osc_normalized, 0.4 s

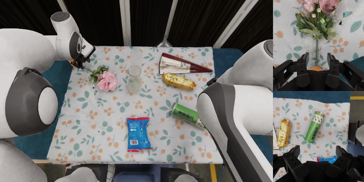R 334 -257 306, -1 -2 -100, -100 -1 1, 85. L 608 324 99, -1 3 -100, -89 45 2, 45. Camera 156 2 854, 37 2 -93, 6 -100 1

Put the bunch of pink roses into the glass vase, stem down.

[0.000, 0.000, 0.000, 0.000, 0.000, 0.000, -1.00, 0.003, -0.001, 0.001, 0.000, 0.001, -0.004, -0.06]
